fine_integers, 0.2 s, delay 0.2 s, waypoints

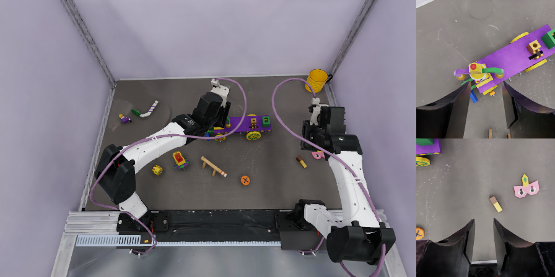R 248 -320 180, 61 -3 -79, -5 -100 0, 26. L 372 -1 200, 77 -37 -51, -44 -90 -1, 43. Camera -162 12 954, 49 4 -87, 0 -100 -4
24803,-32007,18044,29623,-689,10014,2561,37249,-143,20033,24915,-5895,14191,4340

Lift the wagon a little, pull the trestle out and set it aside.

24752,-31914,18137,29582,-667,10157,2596,39071,298,19478,25014,-5494,14613,4366
